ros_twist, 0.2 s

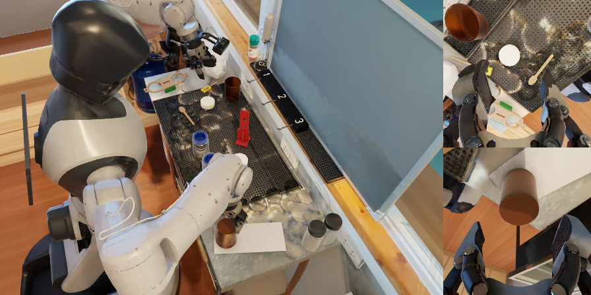R 292 -310 127, 0 0 -100, 64 -77 0, 90. L 426 261 213, 27 -26 -93, -70 -71 0, 60. Camera 106 -749 1082, 22 58 -78, 93 -36 0

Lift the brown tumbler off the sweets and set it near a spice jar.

right_twist: {linear: {x: -0.001, y: -0.010, z: -0.002}, angular: {x: -0.01, y: 0.00, z: 0.00}}
right_gripper: {position: 0.090}
left_twist: {linear: {x: 0.000, y: 0.000, z: 0.000}, angular: {x: 0.00, y: 0.00, z: 0.00}}
left_gripper: {position: 0.061}
